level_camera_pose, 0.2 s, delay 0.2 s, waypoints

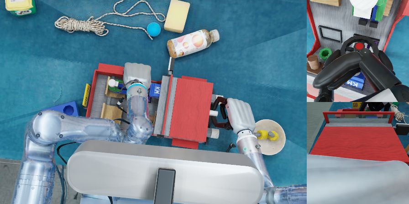R 186 991 134, -86 50 12, 14 0 99, 15, tips -28 100 106, -50 113 131, -53 87 95, -55 85 65, -70 83 53. L -37 1014 212, 30 91 -29, 6 29 96, 66, tips 27 89 129, 45 141 141, 38 76 82, 48 74 63, 62 70 51. Camera 1112, 0 99 17, 100 0 0
R546748283414550512514500599015t500500500i500500500m500500500r500500500l500500500 L491753303530591471506529596066t500500500i500500500m500500500r500500500l500500500

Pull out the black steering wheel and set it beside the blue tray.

R546748283415551512514500599000 L486751304531591471506529596021
